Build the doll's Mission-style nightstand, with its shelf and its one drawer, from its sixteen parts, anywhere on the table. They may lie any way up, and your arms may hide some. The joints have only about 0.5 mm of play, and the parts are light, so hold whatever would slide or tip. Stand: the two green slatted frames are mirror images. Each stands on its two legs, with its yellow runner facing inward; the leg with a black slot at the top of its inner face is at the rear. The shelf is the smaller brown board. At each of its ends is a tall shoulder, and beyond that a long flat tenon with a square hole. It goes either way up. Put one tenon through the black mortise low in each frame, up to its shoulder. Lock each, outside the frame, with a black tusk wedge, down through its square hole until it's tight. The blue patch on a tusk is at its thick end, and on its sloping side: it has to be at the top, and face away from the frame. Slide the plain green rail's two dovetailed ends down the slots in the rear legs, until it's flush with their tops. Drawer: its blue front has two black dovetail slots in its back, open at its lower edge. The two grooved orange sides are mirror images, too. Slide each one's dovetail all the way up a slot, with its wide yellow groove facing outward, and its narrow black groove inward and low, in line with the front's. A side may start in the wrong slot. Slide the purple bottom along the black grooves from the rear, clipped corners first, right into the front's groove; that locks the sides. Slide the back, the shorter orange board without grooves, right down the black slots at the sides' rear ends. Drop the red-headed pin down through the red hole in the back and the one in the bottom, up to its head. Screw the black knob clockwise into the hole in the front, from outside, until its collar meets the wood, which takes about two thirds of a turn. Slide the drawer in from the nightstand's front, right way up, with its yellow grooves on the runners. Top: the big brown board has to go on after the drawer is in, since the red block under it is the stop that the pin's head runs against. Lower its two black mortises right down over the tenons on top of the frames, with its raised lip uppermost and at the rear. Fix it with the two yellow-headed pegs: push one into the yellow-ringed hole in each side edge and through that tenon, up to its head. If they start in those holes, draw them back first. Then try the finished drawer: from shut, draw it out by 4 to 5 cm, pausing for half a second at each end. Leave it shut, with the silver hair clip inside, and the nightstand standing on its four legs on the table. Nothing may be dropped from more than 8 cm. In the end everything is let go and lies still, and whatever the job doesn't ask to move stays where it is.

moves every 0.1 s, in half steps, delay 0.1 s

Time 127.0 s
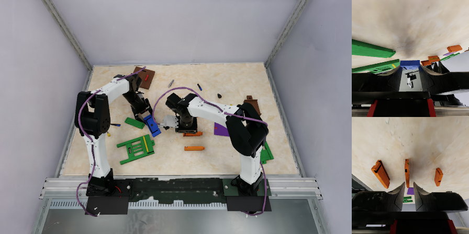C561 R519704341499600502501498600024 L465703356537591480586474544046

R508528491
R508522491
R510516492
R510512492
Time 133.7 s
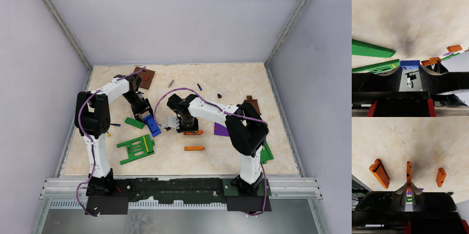C561 R521705340501600501500499600010 L465703356538591480586474544046

R503512502
R503512502
R502510504
R501508503
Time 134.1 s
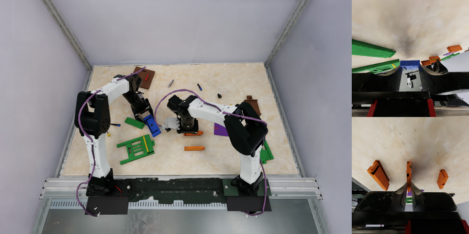C561 R521707340501600500500500600010 L465703356538591480586474544046

R502506501
R502504501
hold
hold
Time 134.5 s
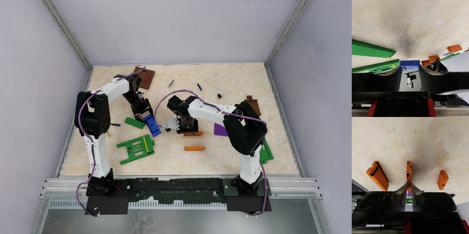C561 R521707340500600501500499600010 L465703356538591480586474544046

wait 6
R504492501
R506484502
R504488501
R503490499
R503494499
R503496499
R503498499
R503502499
hold
hold
hold
hold
R504496501
R504492501
R506488502
R506484502499500497491
R506488502
R506490502
R505492503
R506496502
R506498502
R506500502
R506500502
R506500502
R506500502
R506500502
R506500502
R504500501
R504500501
R504500501
hold
hold
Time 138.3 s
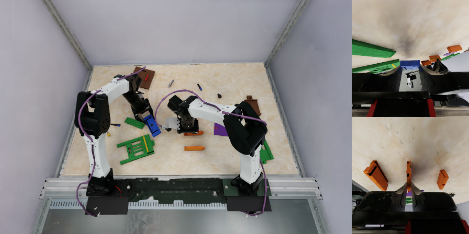C561 R521707341501600501500499600010 L465703356538590480586474544046

hold
R498500499500500500515
R498500499500500500515
R498500499500500500514
R496496499
R494494498
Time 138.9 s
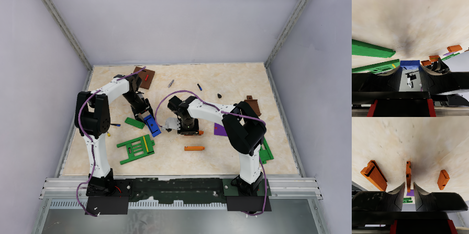C561 R522708341503600501500499600024 L465703356538590480586474544046

R494494498
R496494499
R496484499
R496474499
R494458498
R492444502
R488432507504500508500
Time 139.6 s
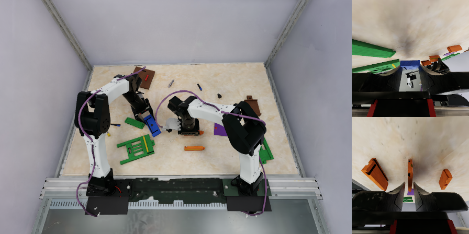C561 R523707340505600499500501600024 L465703356538590480586474544046

R487424508506500509500
R489436505504500508500
R491450503504500508500
R491466503503500507500
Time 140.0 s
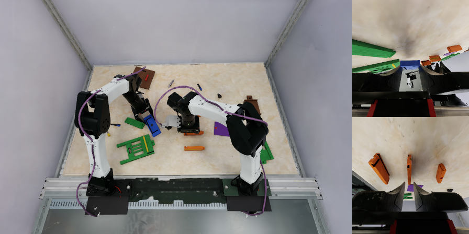C561 R523701341504600500500500600024 L465703356538590480586474544046

R492474502503500507500
R489474505504500508500
R488474507504500508500
R488476507504500508500
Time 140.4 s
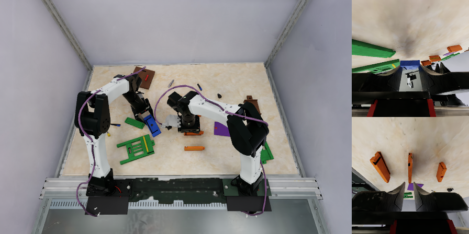C561 R523700340505600499500501600024 L465703356538590480586474544046

R489480505504500508500
R492490502
hold
R498506499
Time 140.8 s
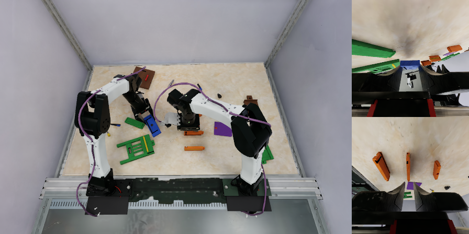C561 R522697341501600502500498600024 L465703356538590480586474544046

R498506499
R500506500
R501506498
R501504498
R501504498
R501504498
R501504498
R501504498
R504480498499510502505
R506458494500520507505
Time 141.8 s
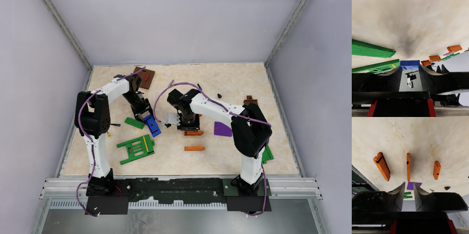C561 R522697341501600502500498600024 L465703356538590480586474544046

R507440493501534513500
R508428488502544518500
R509424487504552522500 L514478497502504494490
R507428486505554525500 L526456493503506488490
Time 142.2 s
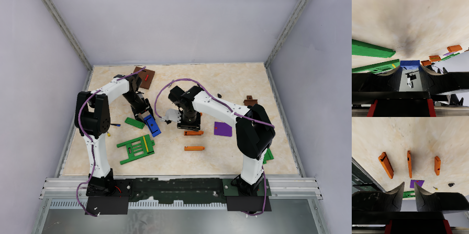C561 R523690339496600501514499599028 L465703356538590480586474544046

R506438484503554524500 L552440487507510476490
R504448486502554523500 L575428485511512462490
R503464488501542517500 L570432492515512464490
R503468488501544517500 L578436492516512458490
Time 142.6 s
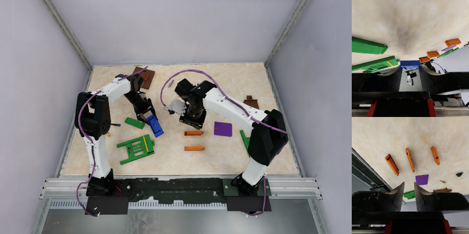C561 R523681338487599506536499593028 L472697354546586479584465541046

R504468486499546519500 L582448490516512455490
R505474489499538516500 L568462492514510461490
R506472487501540517500 L577462489515512457490
R506474487499544519500 L586456490517514453490
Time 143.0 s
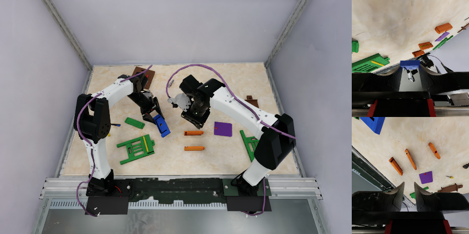C561 R524677337482598509550501587028 L480693351556580479580453537046

R503482488500536514500 L570460496515510460490
R504478491501540517500 L579456493517512456490
R502476494504544519500 L585454492519510450490
R503474492502550523500 L597452488519512443490
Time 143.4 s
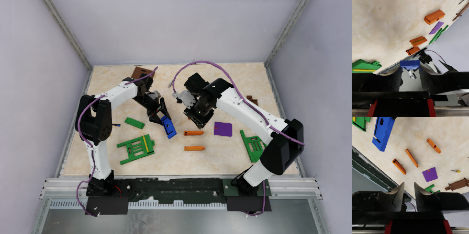C561 R525673334478597512564505576028 L490690349568570479573438530046

R501470496505554525500 L608446486520514438490
R497468501505556528500 L612442491521514437490
R494472501505556528500 L609440491521514437490
R494482506505544521500 L580446499517510449490
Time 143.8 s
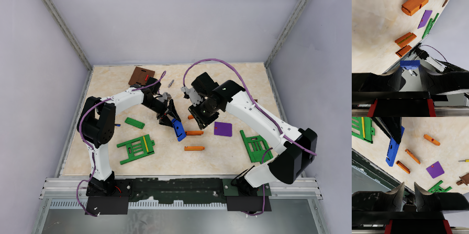C561 R526669332473595518578510562028 L503688345579557477561424524046

R493486507504542519500 L572446500516510451490
R493488510505540518500 L564450502517510453490
R496490509505538518500 L560456497515510457490
R497486512507540519500 L556462492512510460490
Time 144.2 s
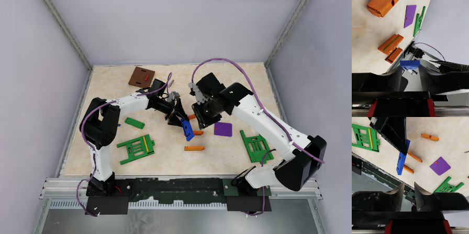C561 R526666331470592523587517546028 L513684344588541477545413517046

R497486515508538517500 L550466493512510465490
R496488517509536516500 L541472496510508468490
R498492518508532513500 L534478499509508472490
R497496519508526510500 L526488498507508478490
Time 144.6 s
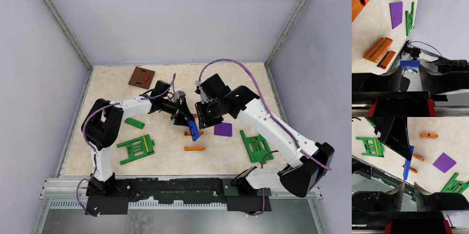C561 R526664330467590527591523534028 L519680343592531477535407513046

R496496521509530511500 L518496498506506484490
R496496521510536514500 L511502498502506489490
R494502523510536514500 L508504498503506492490
R494504527511534512500 L507504497502506494490
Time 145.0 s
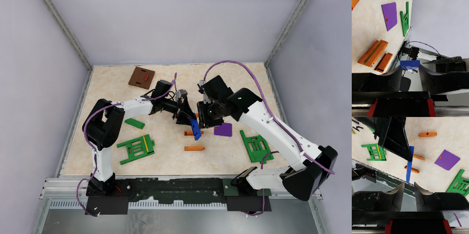C561 R526664329466589531593527523028 L521679343593528476532406511046

R489508534511530512500 L507506497502506494490
R490510532511524509500 L507502497502504494490
R491506528510518507500 L507498500504502493490
R494498527511514505500 L504494501503502495490
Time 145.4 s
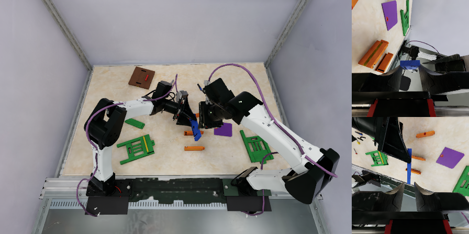C561 R526666330467588533594530515028 L521680343593527475530405511046

R495496526512510503500 L502496501
R496496524512508503500
R497496522512508503500
R497498519511506502500
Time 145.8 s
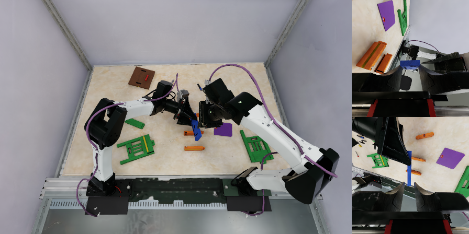C561 R525666331467587535594530513028 L522679343593525474528405510046

R498498513506504502500
R497498508
hold
hold
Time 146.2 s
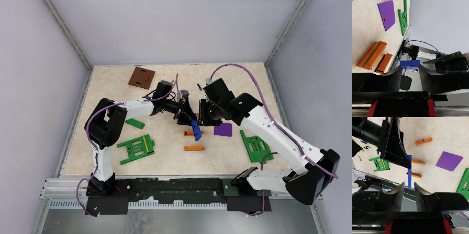C561 R525665334467586540594531512028 L522680343593525474529405510046

hold
hold
R499502497
R499502497
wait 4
R496516502
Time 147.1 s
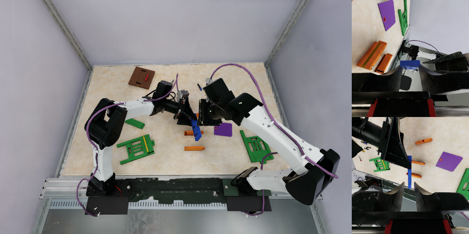C561 R525665334467585540594531512028 L522680343593525474529405510046

R492528509
R492528509
R487532513
R483526518
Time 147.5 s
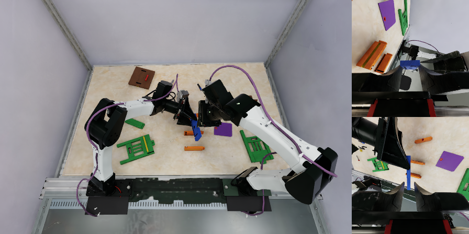C561 R525668334468586539595530512028 L521680342593526474529405510046

R483526518
R486520514
R487518513
R487516513
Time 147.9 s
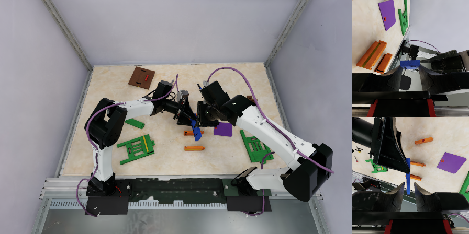C561 R524671335468586539595530512028 L521680342593526474529405510046

R488520514
R488522514
R488522514
R489516512
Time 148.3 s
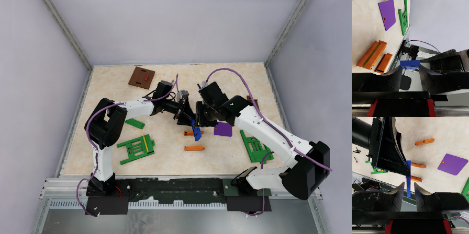C561 R523674337468586539595530512028 L521680342593526474529405510046

R492510509
R494506506
R495506504
R495506504
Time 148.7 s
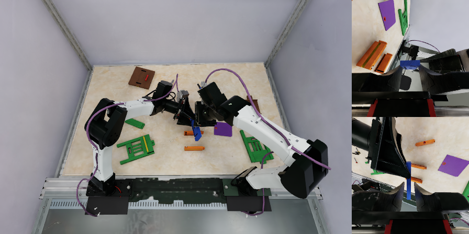C561 R522674337467586539594531512028 L521680342593526474529405510046

R495506504
R496506502
R497504501
hold
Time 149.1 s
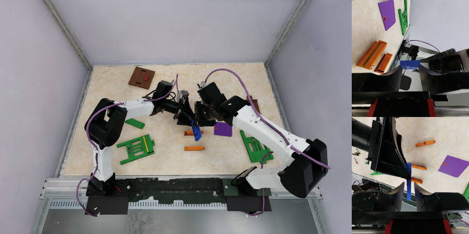C561 R522675338467586539594531512028 L521680342593526474529405510046

hold
hold
R500500500500500500477
R500500500500500500477
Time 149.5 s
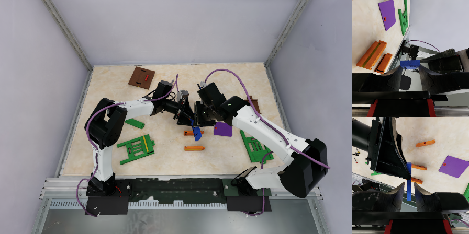C561 R522675338467586539594531512025 L521680342593526474529405510046

R500500500500500500484
R500500500500500500494
R500500500500500500494
R500500500500500500494
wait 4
L500500500502500501515
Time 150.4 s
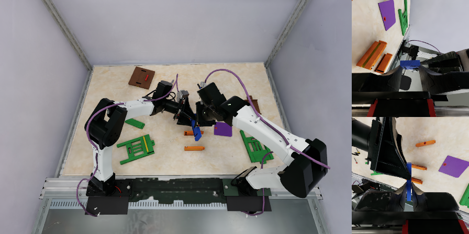C561 R522675338467586539594531512013 L521680342593526474529405510046

L500500500502500501515
L500500500500498500513
hold
hold
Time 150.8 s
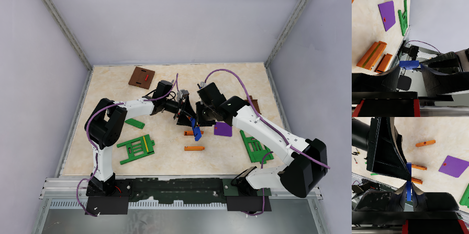C561 R522675338467586539594531512013 L522679343593526474529405510060

hold
hold
L482498502
L467496507
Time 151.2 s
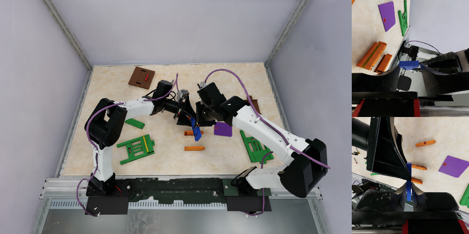C561 R522675338467586539594531512013 L522679343593526475529405510060

L458492508
L462490503
L465484495
L470478487502508497500
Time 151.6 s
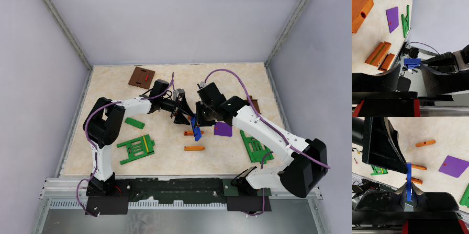C561 R521675338467586539594531512013 L517681347594527478530406512060

L468474486502508497500
R503498502 L468472486502508497500
R504498505 L468470490502508494500
R504498505 L470468492502508494500
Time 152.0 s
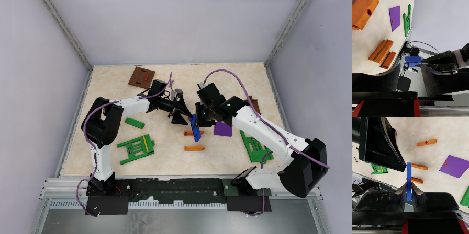C561 R521675337466586539594531513013 L514682347593529477532406512060

R504498505 L473464489503508492500
R502498504 L482462488503508492500
R503498502 L487458487504508491500
L492458487504508491500
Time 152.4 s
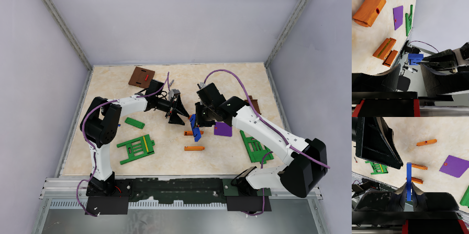C561 R521675337467586539594531513013 L512682347593529477533407513060

L493460488505508489500
L493460488504508491500
L493460488504508491500
L494464491506506492500
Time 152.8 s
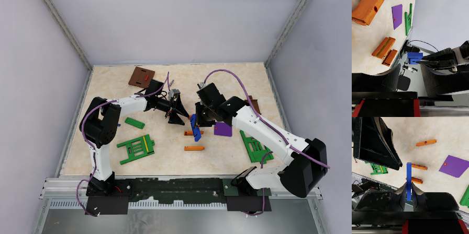C561 R521675337467586539594531513013 L512680346593528476532406513060

L496474495504504493500
L500486500
hold
L501504503
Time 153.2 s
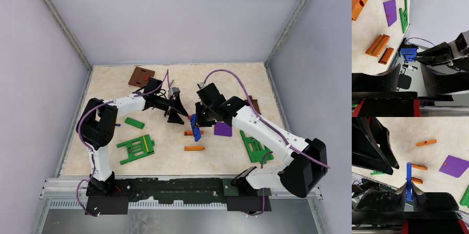C561 R521675337467586539594531513013 L511676345593525474529405510060

L501506503
L501506503
L501506503
L501506503
L502506501
L502506501
L502506501
L502506501
R516510491503506488490 L492514497514502500500
R529522481506512477490 L486520493531506497500
R543542478509520465490 L477526487545508497500
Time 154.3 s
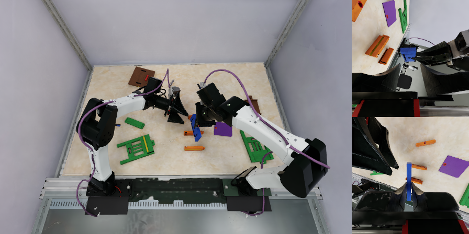C561 R523676338470586541595528511013 L511677345593525475528404505060

R549562473508522460490 L472530484553508497500
R551572478508524460490 L467534478557506497500
R549574485507524461490 L465532477560506497500
R539566492508520470490 L466532479563506496500
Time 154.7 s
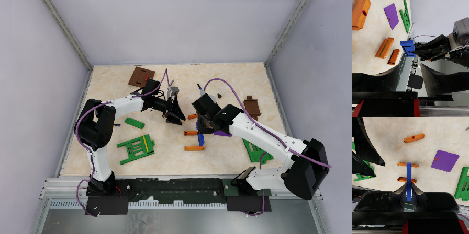C561 R528685333489588545599510505013 L507680342593528476524405483060

R527564499508516477490 L468530486565506496500
R517548504506512484490 L468532486565506496500
R510532507505508489490 L470534487567506494500
R503516507504506493490 L469532489567506494500
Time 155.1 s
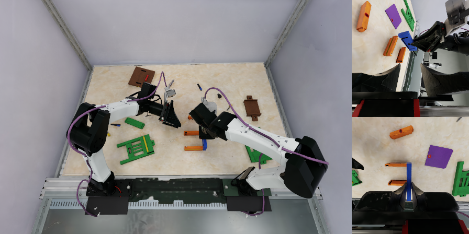C561 R532691332499588548600502499013 L502684339593530479519412458060

R501512506503504495490 L470532492568506495500
R502514501501502496490 L471530493568506495500
R504514498499502494490 L471530493569506494500
R504514498499502494490 L470532492569506494500
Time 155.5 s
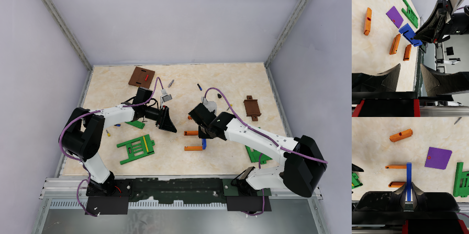C561 R531691333499587550600502498013 L499687337593532483515424437060

R505510496 L468532493569506494500
R504506498 L469530496568504495500
L471528497568504495500
L472528495568506495500
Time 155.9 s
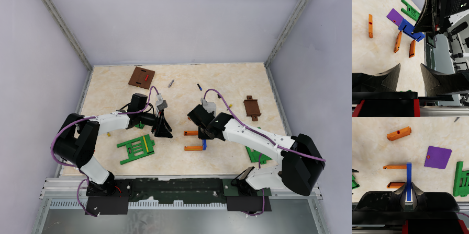C561 R532692333501587549600500497013 L494691334594532488509443418060

L472530495568506495500
L472528495565504496500
L475526498558504496500
L478520500553502497500
